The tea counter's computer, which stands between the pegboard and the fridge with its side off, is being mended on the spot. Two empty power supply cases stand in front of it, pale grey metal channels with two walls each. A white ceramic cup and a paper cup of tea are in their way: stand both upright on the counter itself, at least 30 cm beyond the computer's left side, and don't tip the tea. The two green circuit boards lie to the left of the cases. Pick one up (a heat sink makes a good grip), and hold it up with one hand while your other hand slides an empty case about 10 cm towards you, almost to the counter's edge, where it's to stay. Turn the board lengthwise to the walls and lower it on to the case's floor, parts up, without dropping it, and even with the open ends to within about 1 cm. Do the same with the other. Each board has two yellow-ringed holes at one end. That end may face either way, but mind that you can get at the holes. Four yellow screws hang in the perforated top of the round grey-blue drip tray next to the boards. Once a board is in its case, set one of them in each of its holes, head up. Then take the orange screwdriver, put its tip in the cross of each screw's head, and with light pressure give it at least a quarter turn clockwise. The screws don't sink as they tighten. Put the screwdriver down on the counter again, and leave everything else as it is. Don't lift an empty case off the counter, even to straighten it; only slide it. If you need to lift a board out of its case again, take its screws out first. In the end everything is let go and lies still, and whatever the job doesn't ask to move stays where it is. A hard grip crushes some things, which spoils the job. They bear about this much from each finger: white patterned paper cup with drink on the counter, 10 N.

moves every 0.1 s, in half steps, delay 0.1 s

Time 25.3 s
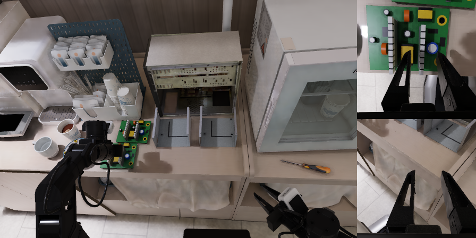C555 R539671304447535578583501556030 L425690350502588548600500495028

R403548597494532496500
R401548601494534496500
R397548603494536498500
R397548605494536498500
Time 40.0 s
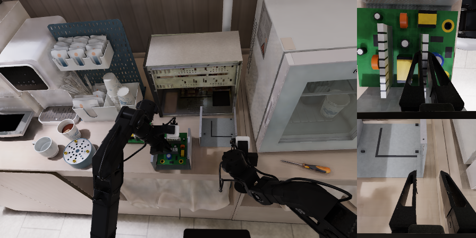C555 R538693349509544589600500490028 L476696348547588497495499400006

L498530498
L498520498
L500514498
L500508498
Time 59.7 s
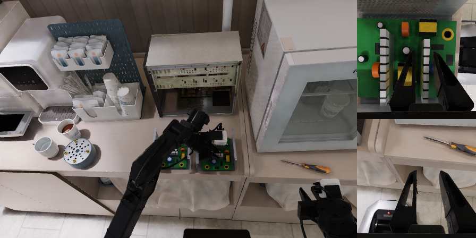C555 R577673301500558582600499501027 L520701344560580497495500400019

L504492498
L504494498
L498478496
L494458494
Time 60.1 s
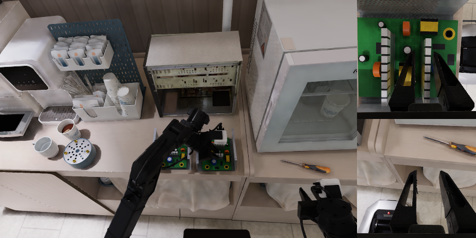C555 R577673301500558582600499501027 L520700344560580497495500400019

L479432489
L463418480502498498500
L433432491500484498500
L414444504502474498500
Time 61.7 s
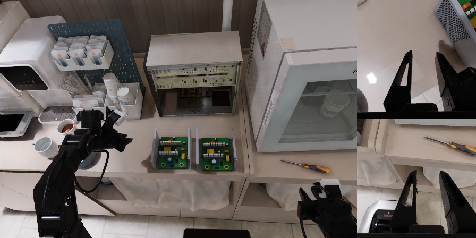C555 R577673301500558582600499501027 L435678356533578554584502446027

L351508525502444500500
L351512527502446498500
L351522527500446498500
L349524528500444500500
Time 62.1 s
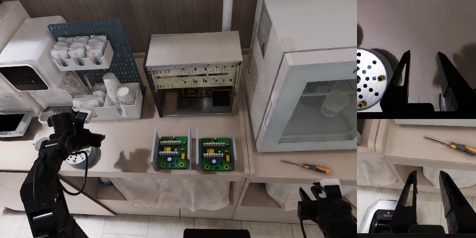C555 R577673301500558582600499501027 L406680361511577563598501482030

L359526527500448500500
L365530527502452498500
L407542519502468498500
L444550511500482500500
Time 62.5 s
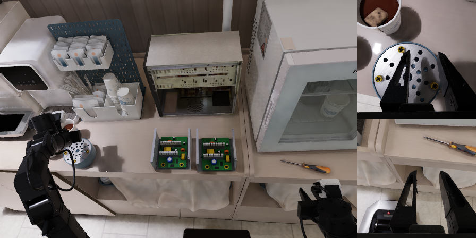C555 R577673301500558582600499501027 L377686367487576564598500519030

L480542503498492500500
L498534500
L502520498
L502510500
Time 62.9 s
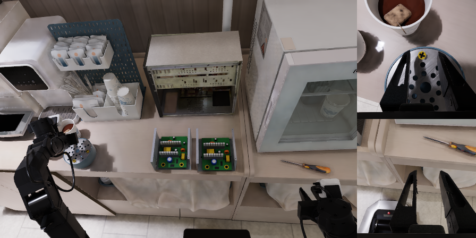C555 R577673301500558582600499501027 L374691367485576563597501523030

L502504500
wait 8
L500502502500508500500
L500504502500518500500
L498508502500530500495
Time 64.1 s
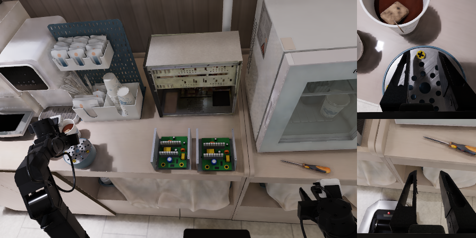C555 R577673301500558582600499501028 L375693367487577563598501519030

L494506504500540500495
L488506503500536498492
L488506503502530498494
L492508502502520500495
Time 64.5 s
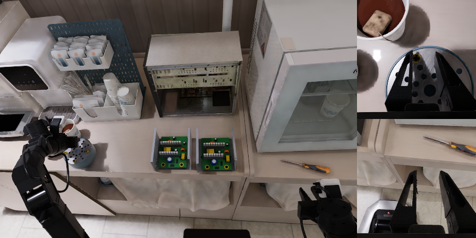C555 R577673301500558582600499501028 L376695368505577564600501492023

L492510500500508500500
L496512500
L496512500
L496508498
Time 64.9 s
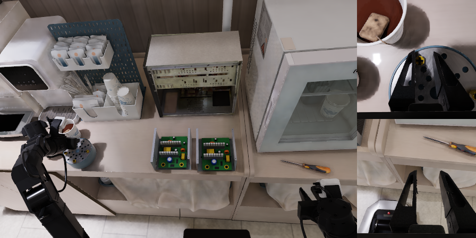C555 R577673301500558582600499501028 L376697369509577563599501485019

L498504496
L498500498502500500495
L496500498502500500495
L496498498500500500492
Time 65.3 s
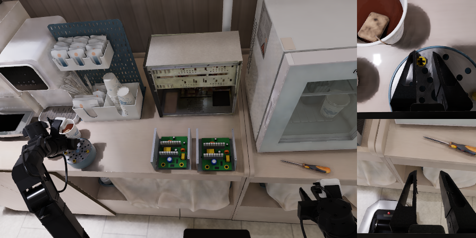C555 R577673301500558582600499501028 L376698369509577564599501485015

L498498498500500500493
L500500498500500500495
L500500498500500500495
L500500500500500500495
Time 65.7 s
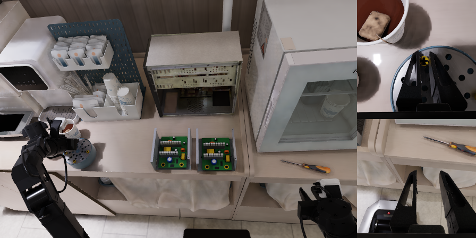C555 R577673301500558582600499501028 L375698368509577564599501486010

L498500500500500500495
L500498500500500500506
hold
hold
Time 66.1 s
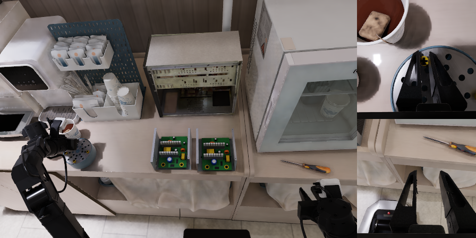C555 R577673301500558582600499501028 L375698368509577564599501485010

hold
L500490500
L500476500
L500460500
L500450500
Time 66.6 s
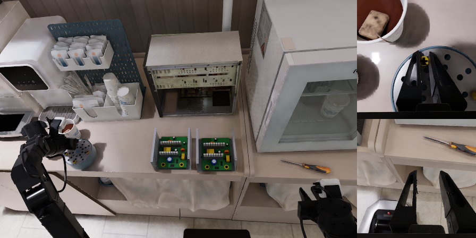C555 R577673301500558582600499501028 L376696368510578562599499486010

L532454468504504502500
L563466437504506502500
L596482409500508500500
L607492405500510500500
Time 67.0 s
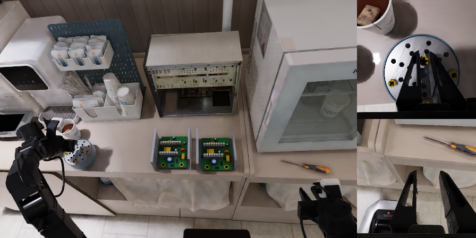C555 R577673301500558582600499501028 L384688357510577563599501484010

L624498412500512500500
L626498420500510500500
L633500429500512500500
L635500435500512500500
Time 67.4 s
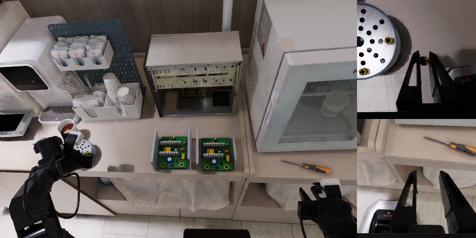C555 R577673301500558582600499501028 L405688344514577562598500478010

L639502443500512502500
L642504449502514502500
L644504457502516500500
L642504461502516500500
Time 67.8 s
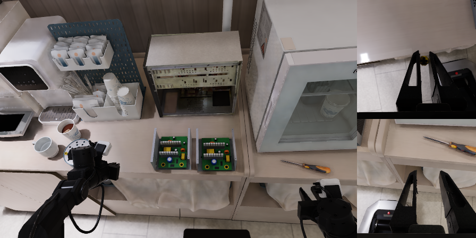C555 R577673301500558582600499501028 L431689333517577561596500473010

L642504463502516500500
L642504463502516500500
L645506467502516500500
L649506473502516500500
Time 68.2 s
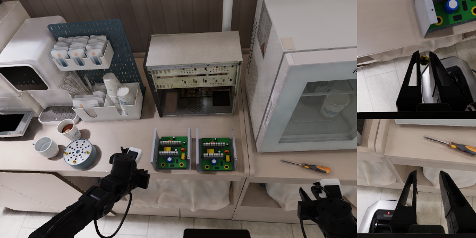C555 R577673301500558582600499501028 L460690325522577560594500466010

L653508482502516500500
L656508488502516500500
L652512496500514500500
L652512504500512500500
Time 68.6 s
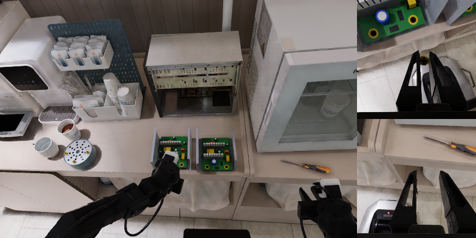C555 R577673301500558582600499501028 L485692323526577559591500460010

L649514519502512500500
L650516529502512498500
L628516534500508498500
L608514533502506498500
